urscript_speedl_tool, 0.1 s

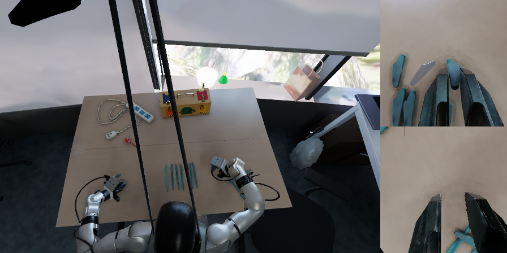R 166 966 236, -33 95 0, 48 16 86, 23. L -337 991 185, 44 70 56, 80 -1 -61, 11. Camera 1021, 1 88 47, 100 -1 0

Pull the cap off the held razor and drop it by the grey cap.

speedl(in_tool([-0.174, 0.039, -0.060, -0.06, -0.28, -1.48]), a=5) # right
rq_move(180) # right
speedl(in_tool([0.000, 0.000, 0.000, 0.00, 0.00, 0.00]), a=5) # left
rq_move(255) # left
